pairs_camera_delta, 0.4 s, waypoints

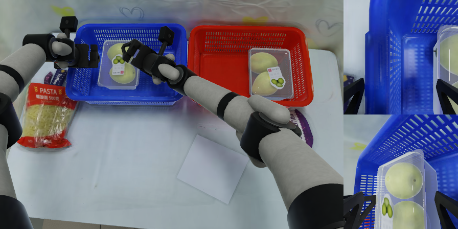R -112 -186 868, -59 -42 69, 63 30 72, 88. L -278 -176 890, 13 -9 99, 99 0 -13, 90. Camera 826, -5 -38 -93

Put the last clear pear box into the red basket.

R: position x=-18 y=-2 z=-5 rotation rx=-0.3 ry=+0.4 rz=+0.0 grip=+2 | L: position x=+14 y=+1 z=-1 grip=+1
